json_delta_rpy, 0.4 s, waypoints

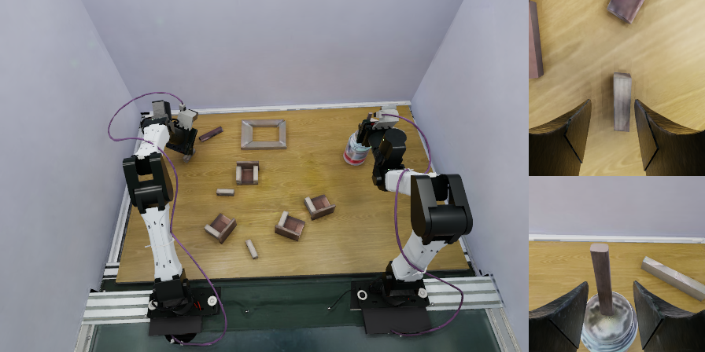R 508 -302 185, 100 3 -3, 3 -100 2, 45. L 554 346 34, 48 -24 -85, -46 -89 -1, 44. Camera -171 49 970, 53 0 -85, -4 -100 -2

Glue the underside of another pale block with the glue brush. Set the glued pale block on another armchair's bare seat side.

{"right": {"position": {"x": 10.5, "y": 2.9, "z": -16.9}, "rotation": {"roll": 0.3, "pitch": 1.4, "yaw": 0.1}}, "left": {"position": {"x": -3.4, "y": -5.1, "z": -12.9}, "rotation": {"roll": -0.6, "pitch": 1.4, "yaw": 0.7}}}
